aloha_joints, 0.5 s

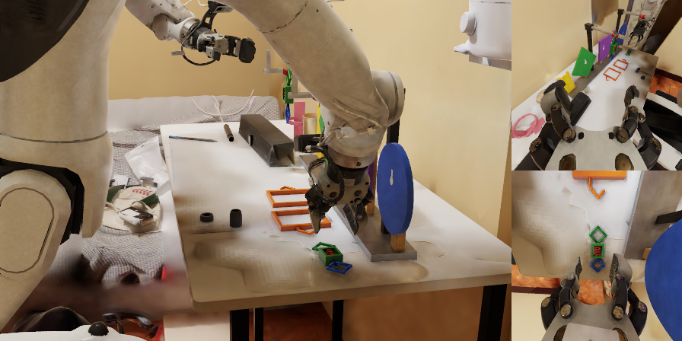R joints 10 -52 -44 -75 -40 -43 5, 433 -200 66, -5 40 -91, 99 12 0, 54. L joints 6 12 29 -95 49 -40 49, 323 399 273, 61 -76 -23, -78 -63 2, 99. Camera 215 -1115 445, 10 95 -29, 99 -10 0
[0.097, 0.217, 0.506, -1.658, 0.860, -0.701, 0.861, 0.82, 0.168, -0.902, -0.774, -1.313, -0.698, -0.743, 0.081, 0.45]

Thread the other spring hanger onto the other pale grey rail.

[0.097, 0.217, 0.506, -1.658, 0.860, -0.701, 0.861, 0.83, 0.092, -0.967, -0.798, -1.227, -0.716, -0.695, 0.015, 0.45]
